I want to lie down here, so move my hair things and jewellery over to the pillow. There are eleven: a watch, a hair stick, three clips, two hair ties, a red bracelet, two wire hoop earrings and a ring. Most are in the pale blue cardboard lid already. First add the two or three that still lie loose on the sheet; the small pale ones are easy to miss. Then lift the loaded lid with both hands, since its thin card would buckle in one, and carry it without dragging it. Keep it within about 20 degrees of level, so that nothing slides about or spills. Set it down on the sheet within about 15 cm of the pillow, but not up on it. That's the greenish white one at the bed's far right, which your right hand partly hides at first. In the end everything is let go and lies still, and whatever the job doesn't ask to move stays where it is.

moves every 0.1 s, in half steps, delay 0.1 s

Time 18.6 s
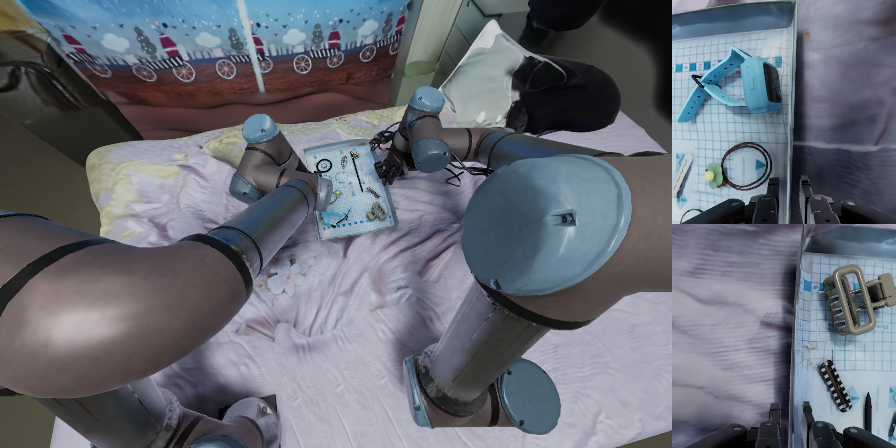C566 R540680369487599495403487481019 L477680357530595504406530482019

R496510499 L502508500
R496506499 L502506500
R498506500500500500481 L502504500500500500481
R498504500500500500481 L502502500500500500481
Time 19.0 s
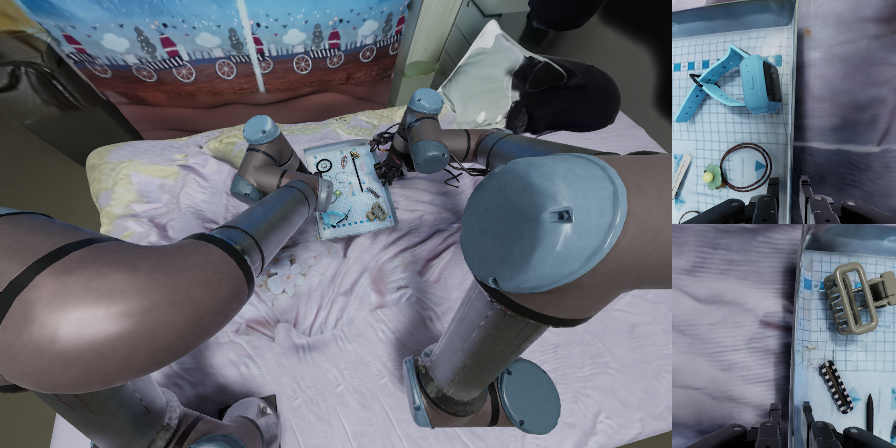C566 R539681369487599495403487481019 L478680357530595504406530482019

R498502500500500500481 L500502500500500500481
hold
R500500500500500500492 L500500500500500500494
hold
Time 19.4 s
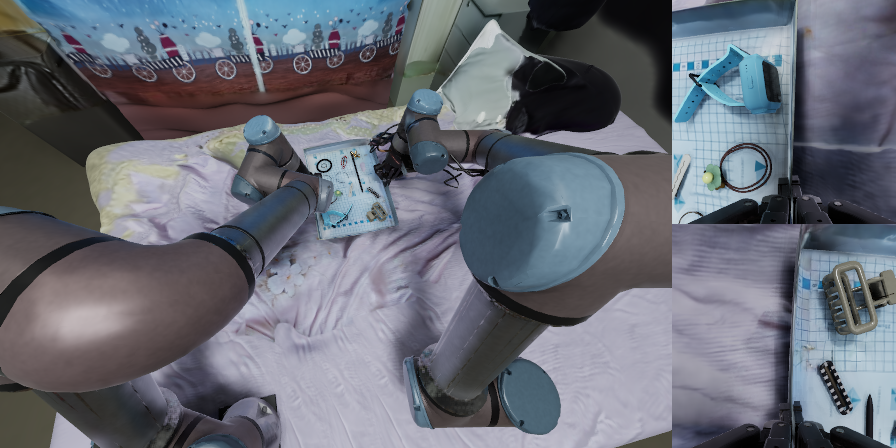C566 R539681369487599495403487481003 L478681357530595504406530482003

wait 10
R500494500 L500494500
R500488500 L500488500
R500470500 L500470500
R500452500 L500452500
R505424505 L504424503
R509404506 L509404506
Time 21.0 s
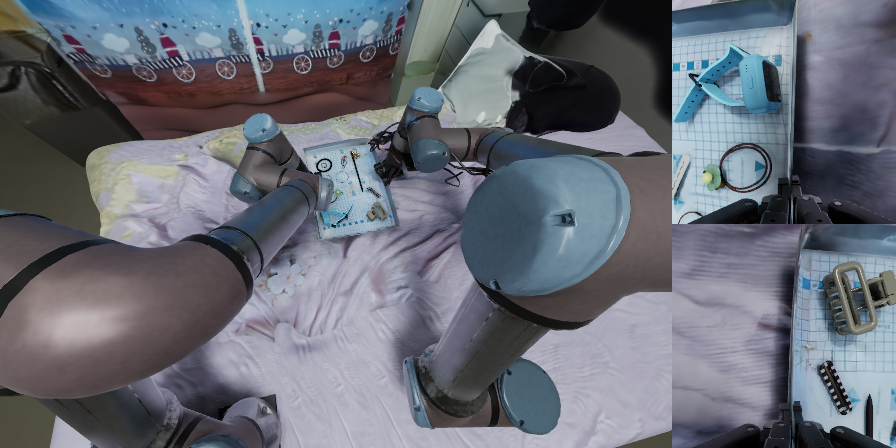C566 R539679368487599495403487481003 L478678356530595503406530482003

R542400517 L542402517
R575400528502500498497 L575406526
R617424541503500496497 L617432541503500496497
R650444552503500494497 L650456550
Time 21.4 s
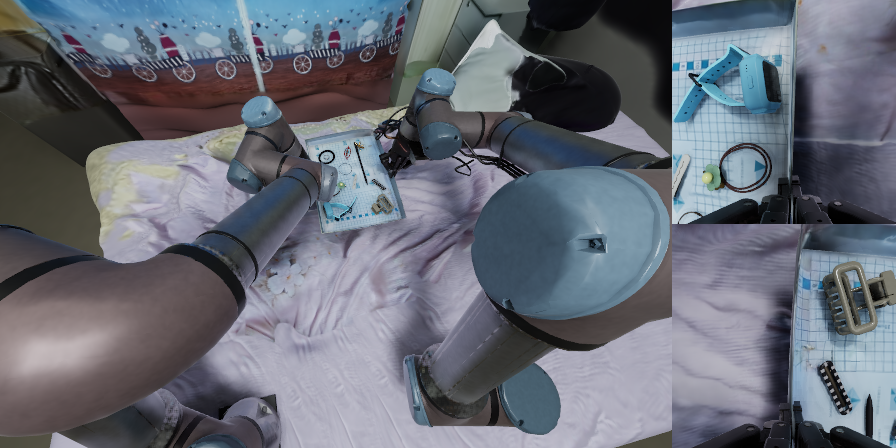C566 R543668370487599495403487481003 L482668358530595503406530482003

R673464560503500494497 L673478558503500494497
R687476562503500494497 L687494562503500492497
R692486565503500494497 L694500563501500492497
R696490566503500494497 L696504564501500492497
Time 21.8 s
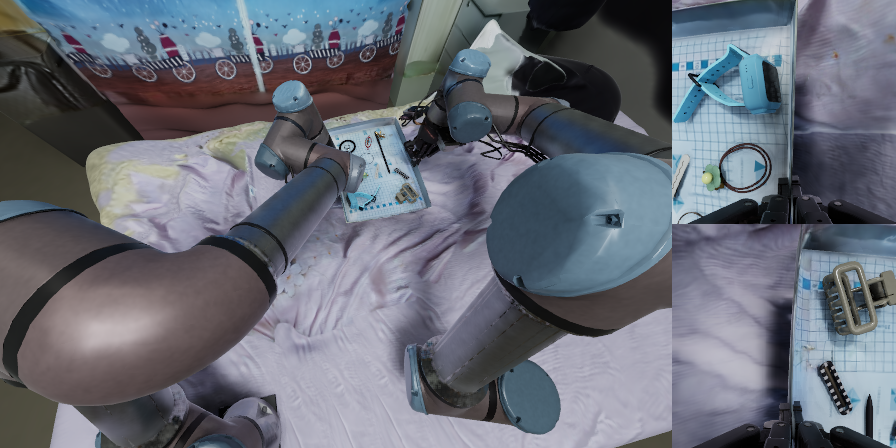C566 R562663376490599496402489481003 L501664364531595504407532482003

R698490566503500492497 L698506564501500492497
R698492564501500492497 L700506564501500492497
R698492564501500492497 L700506564503500494497
R698492564501500492497 L700506564503500494497
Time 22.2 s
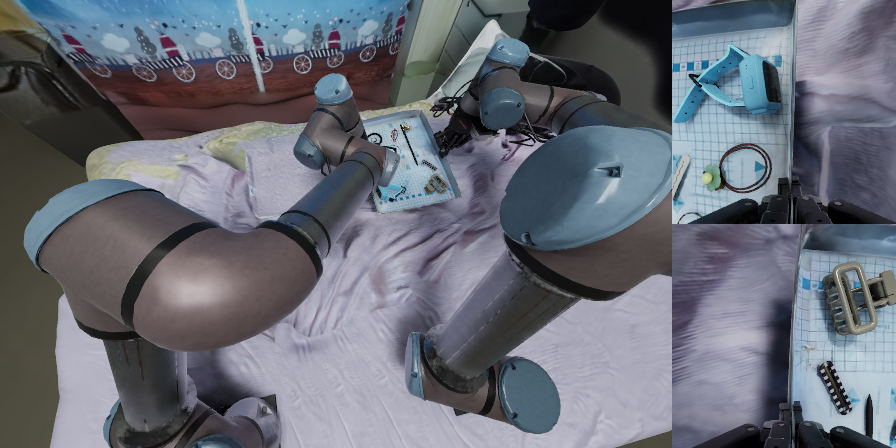C566 R586662384492600497402492481003 L525665372534594505408535482003

R691498561501500494497 L691512561503500494497
R681502559503500494497 L683516557503500494497
R652526548 L652536548501500494497
R625546540 L627556540
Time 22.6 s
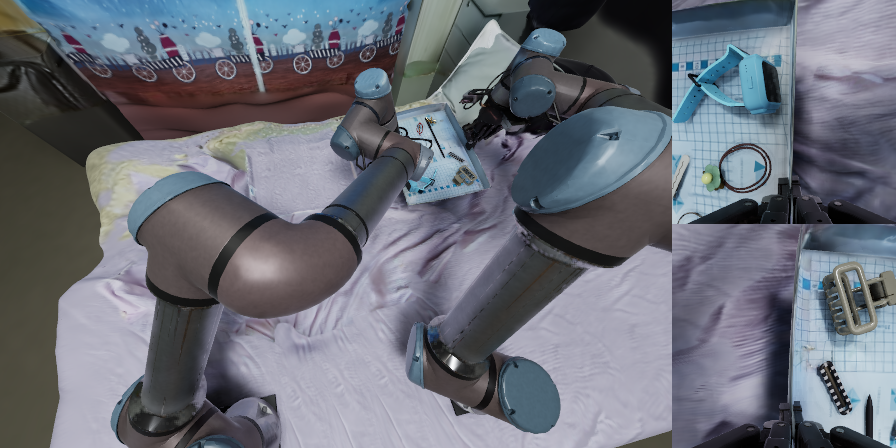C566 R609662392495600497402495481003 L548666380536593506409537482003

R587560528 L589568526
R558568519 L560572518
R534562514 L535564510
R519552509 L519554505
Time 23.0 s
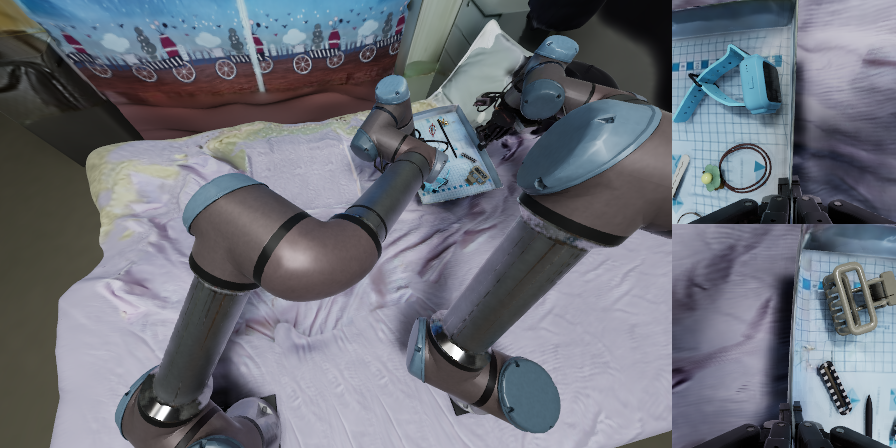C566 R620667395496600498402496481003 L559673383537593505409538482003

R509542506 L512542504
R506534503 L506532503
R504522501 L504522501
R504514501 L504512501
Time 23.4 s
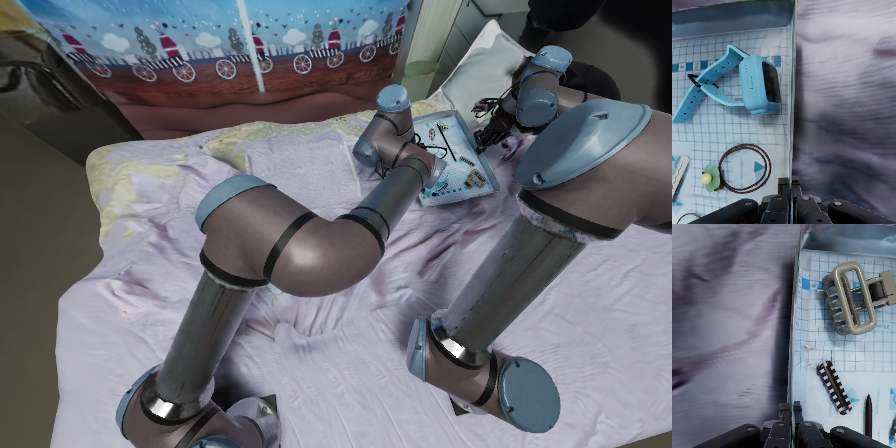C566 R622674396496600498402496481003 L561679384538592505409538482003

R502508500500502498517 L502506500502500498517
R502504500500502498517 L502502500500500498517
R502502500500502498517 L502500500500500498517
R502502500500500500517 L502500500500500500517
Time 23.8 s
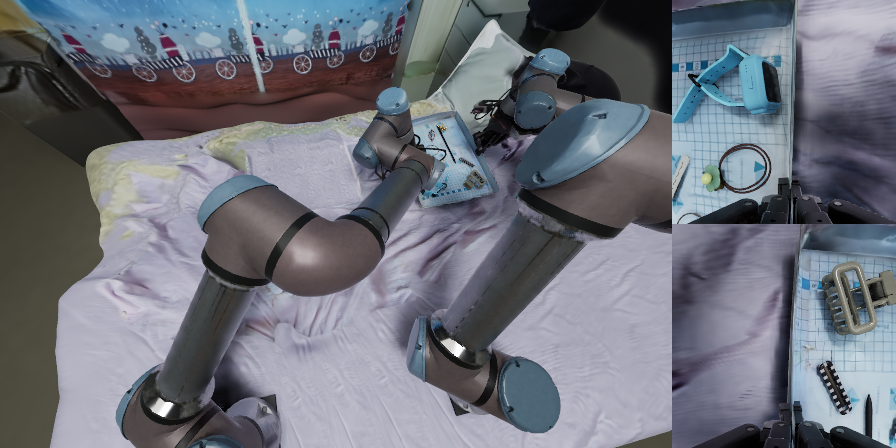C566 R622675396496600498402496481007 L561681384538592506409538482009

R500500502500500500509 L500500500500500500506
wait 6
R500492498 L498492500
R500484498 L494484499
R502458500 L484460497
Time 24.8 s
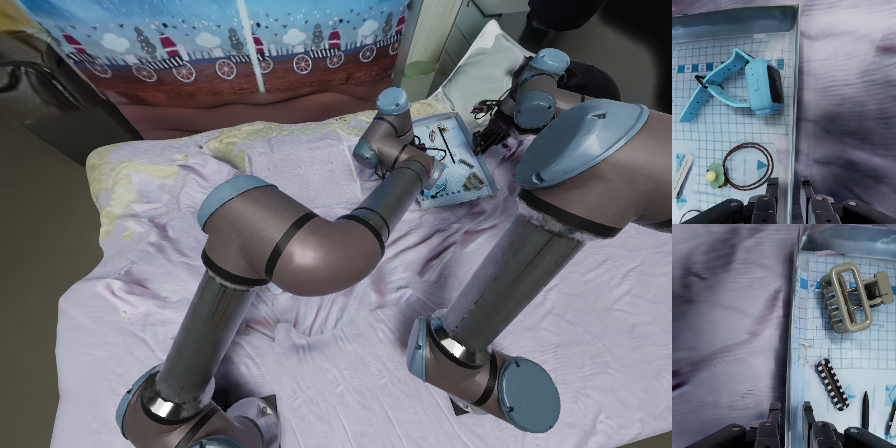C566 R622675396496600498402496481020 L561681384538592506409538482020

R504432501 L476436496
R503394505500500500515 L474396500500500500515
R503364507500500500515 L473368502500500500515
R502342511500500500534 L479344507500500500534
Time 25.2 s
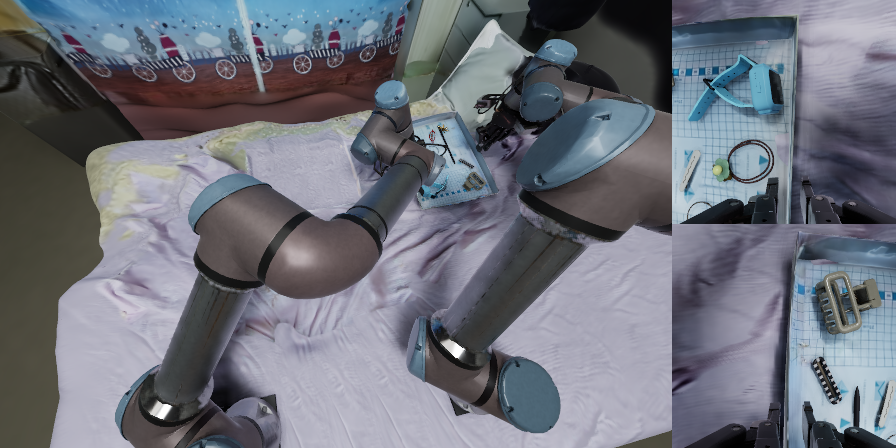C566 R622668397496600498402496481020 L559675384538592506409538482020

R500328512500500498534 L486326512502500498534
R498340512500500498540 L492336511502500498538
R498354512502500498535 L496350512502500498535
R499386508502500498524 L497380508500500498522
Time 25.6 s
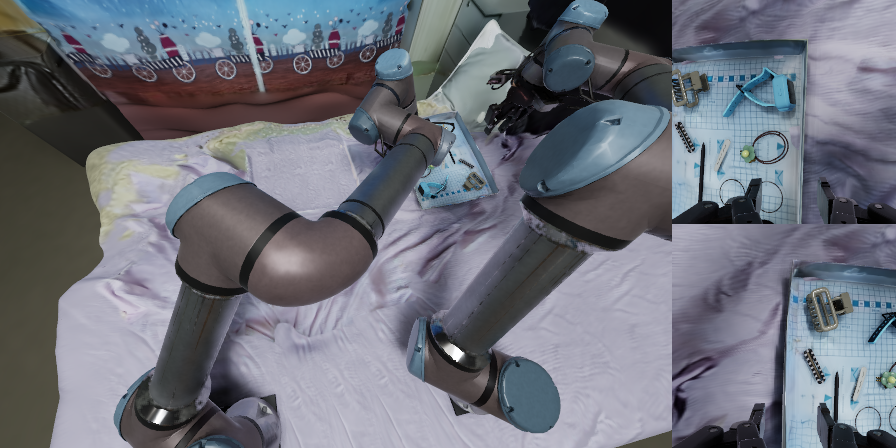C566 R622649398496600497402496481050 L557657385538592506409538482051

R499412506502500500516 L499408506500500498516
R499442504500500500507 L499438504
R500464502 L500460502
R500478500 L500474502
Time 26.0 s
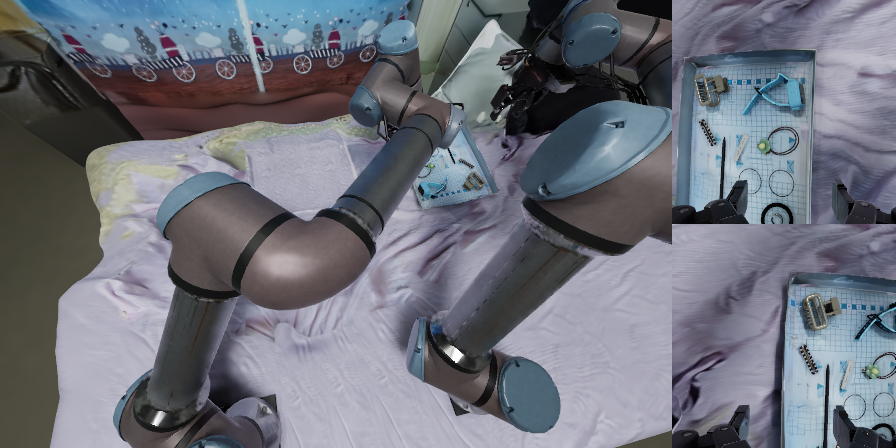C566 R622639399496600498402496481070 L557646386538592506409538482070

R500488500 L500482502
R500494500 L500486502
L500488500
L500490500
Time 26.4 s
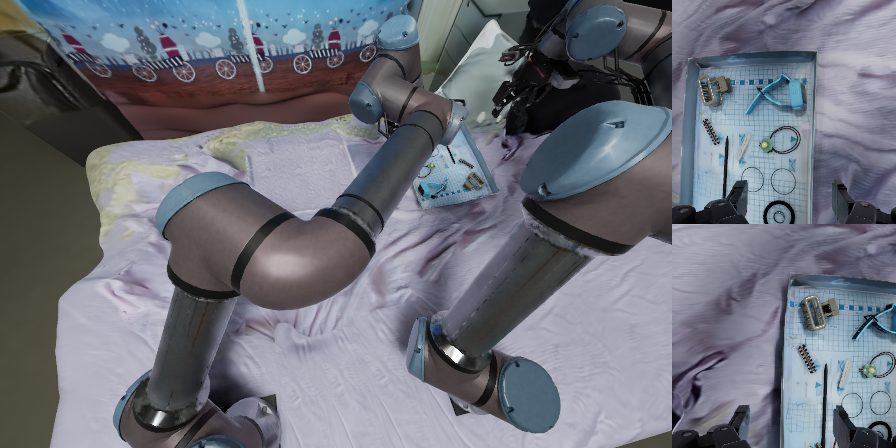C566 R622636399496600498402496481070 L557644386538592506410539482070

L500492500
L500496500
hold
hold
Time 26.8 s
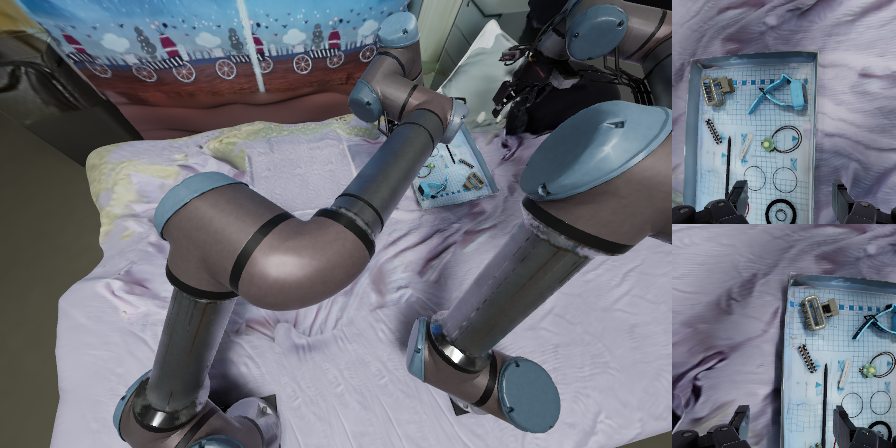C566 R622636399496600498402496481070 L557643386539592506410539482070

hold
hold
hold
hold
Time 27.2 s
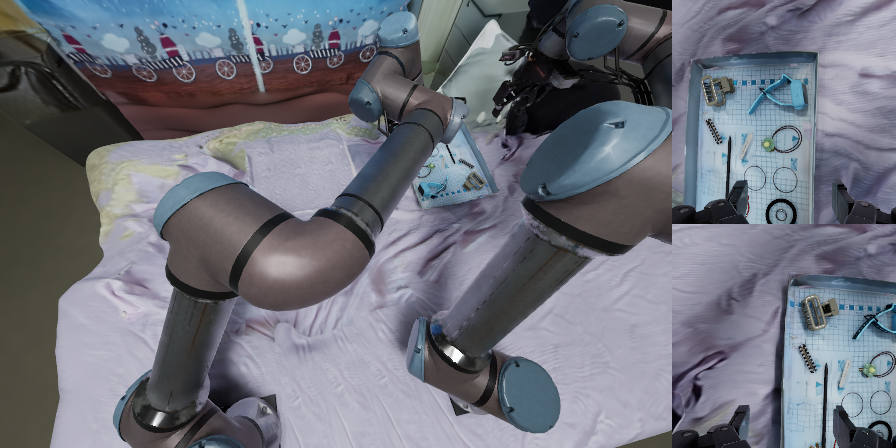C566 R622636399497600498402496481070 L557642386539592506410539482070

hold
hold
hold
hold
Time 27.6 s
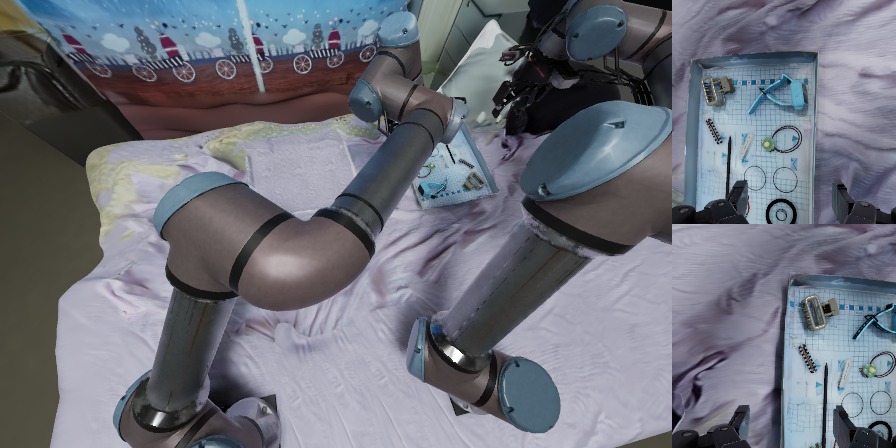C566 R622636399497600498402496481070 L557642386539592506410539482070

hold
hold
hold
hold
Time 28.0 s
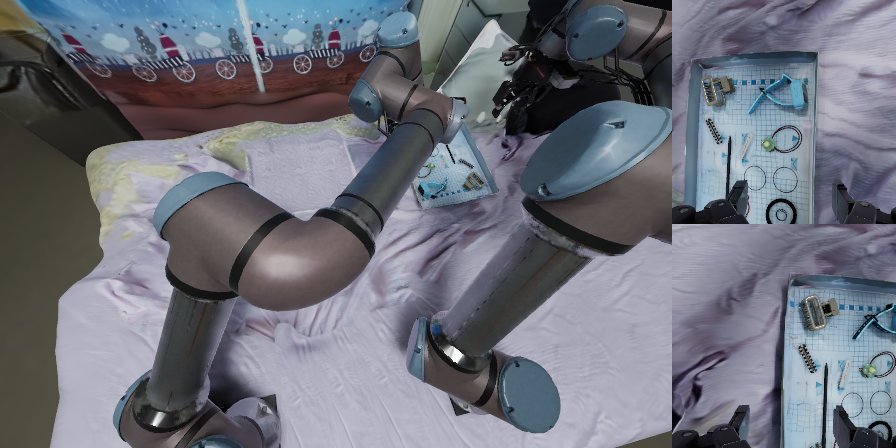C566 R622636399497600498402496481070 L557642386539592506410539482070

done
